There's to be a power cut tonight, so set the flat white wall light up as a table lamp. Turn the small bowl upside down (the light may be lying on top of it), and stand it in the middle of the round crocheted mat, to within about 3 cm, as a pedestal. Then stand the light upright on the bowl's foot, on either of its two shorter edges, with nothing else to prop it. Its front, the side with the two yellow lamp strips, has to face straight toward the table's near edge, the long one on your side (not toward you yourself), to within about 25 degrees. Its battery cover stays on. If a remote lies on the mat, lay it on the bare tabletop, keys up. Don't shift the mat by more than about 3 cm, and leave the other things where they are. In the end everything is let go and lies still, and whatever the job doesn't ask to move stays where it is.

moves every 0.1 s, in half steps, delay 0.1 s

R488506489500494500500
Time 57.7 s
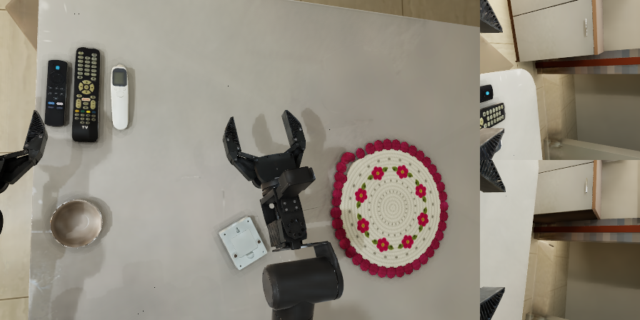C575 R560666286486528595599498515108e572661140 L448668286514529595599500486108e436662142

R474510479500488500500
R445526453498476501500e554490464
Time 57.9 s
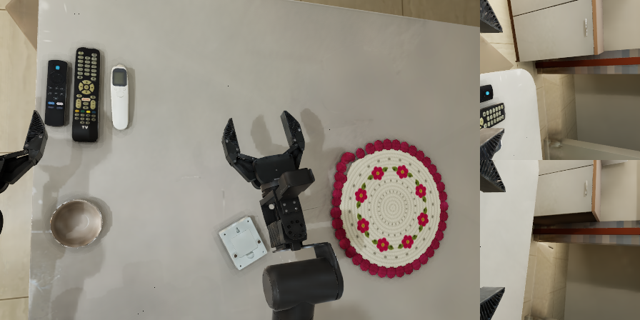C575 R558666285484527595598498518108e573661139 L448668286514529595599500486108e436662142

R424534434496466501500e569484455
R415548418495460497500
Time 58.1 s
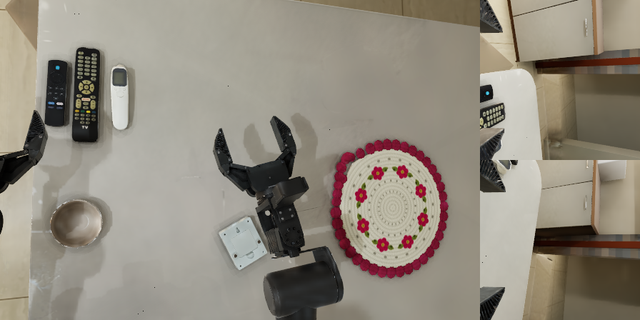C575 R549669278471528592595499530108e579659135 L448668286514529595599500486108e436662142

R402548412496456499500
R399552408496456499500
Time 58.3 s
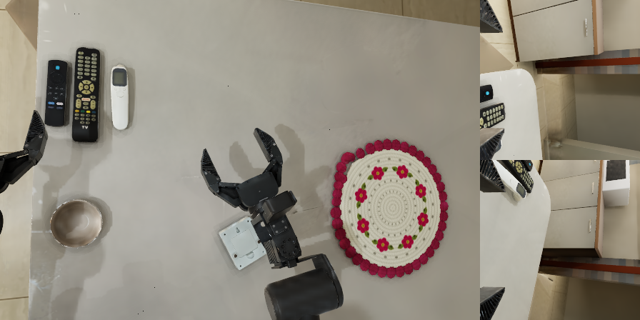C575 R539673270457528586589499545108e584658130 L448668286514529595599500486108e436662142

R402550410498456501500
R402552410499456503500
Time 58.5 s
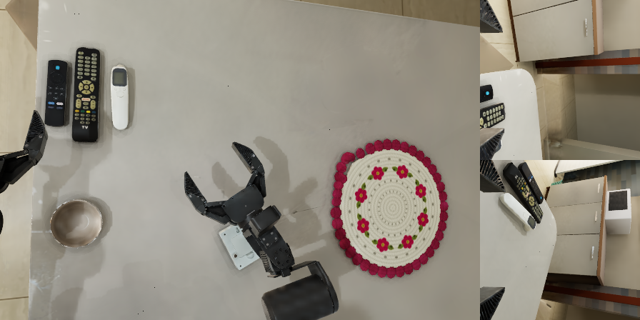C575 R529677261443528578581499559108e587656127 L448668286514529595599500486108e436662142

R404554409498456501500
R402552410501456502500e521490501
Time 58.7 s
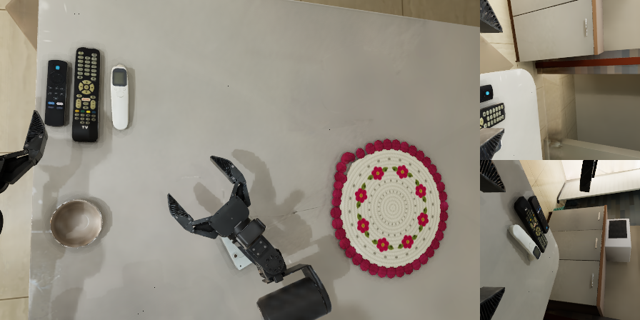C575 R518682252432527568570500571108e590655126 L448668286514529595599500486108e436662142

R402550412501456504500
R402550412501456504500
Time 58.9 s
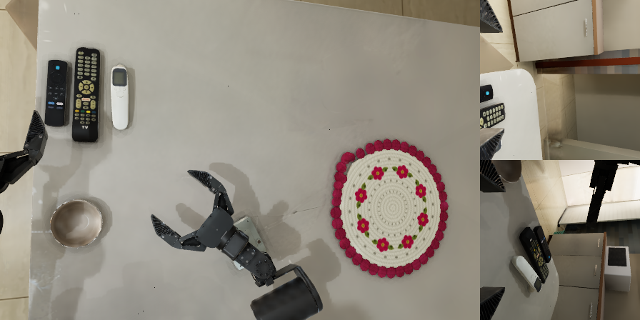C575 R508686242421526556558500582108e591655126 L448668286514529595599500486108e436662142

R401546414501456504500
R409544420501460504500
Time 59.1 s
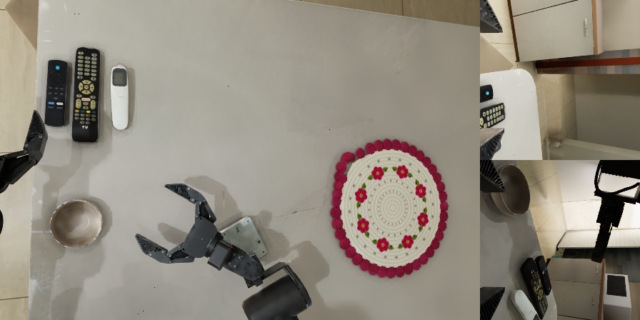C575 R501690235415524546548500588108e591655128 L448668286514529595599500486108e436662142

R416538428502464506500
R442526451501476504500
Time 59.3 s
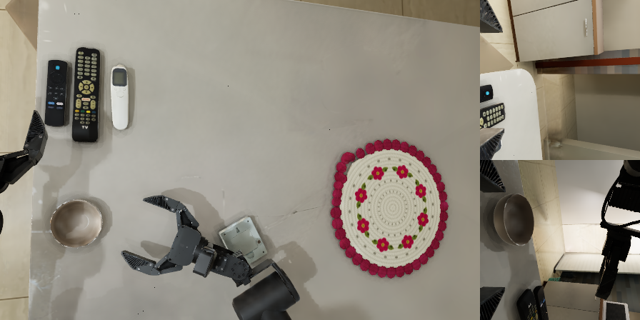C575 R490694225407522531532500595108e588656131 L448668286514529595599500486108e436662142

R466516471501486502500
R486506488502494499500
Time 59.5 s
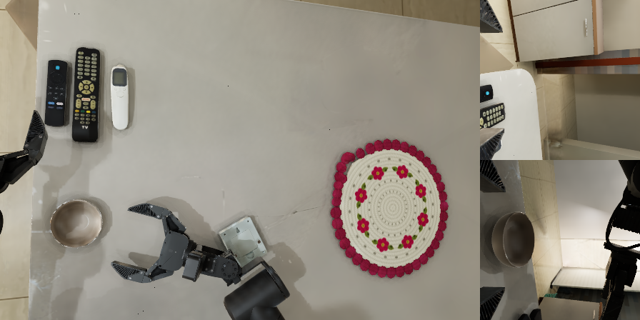C575 R486696223406521527528500596108e587657132 L448668286514529595599500486108e436662142

R494504496
hold
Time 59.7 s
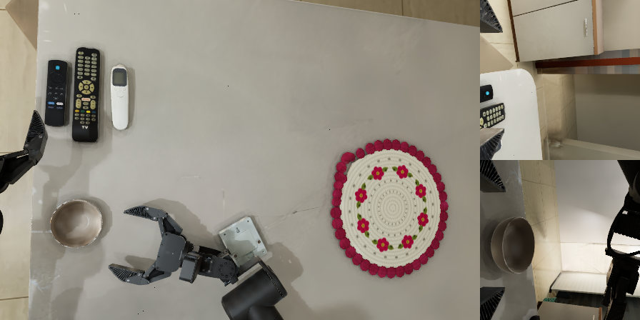C575 R485696222406521525526500597108e587657133 L448668286514529595599500486108e436662142

hold
R491504505
R483508507
